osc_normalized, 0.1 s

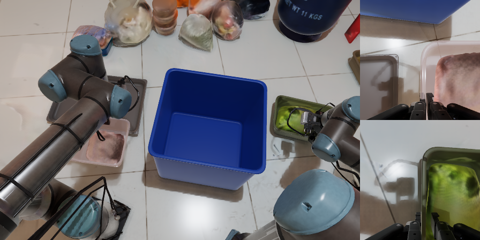R 565 -344 107, 21 1 -98, 98 8 21, 19. L 315 381 198, -23 -6 -97, -95 -19 24, 5. Camera 7 9 1016, 43 14 -89, 33 -94 1

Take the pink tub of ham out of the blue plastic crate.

[0.000, 0.000, 0.000, 0.000, 0.000, 0.000, 0.56, -0.016, 0.014, -0.116, 0.002, -0.002, 0.005, 1.00]
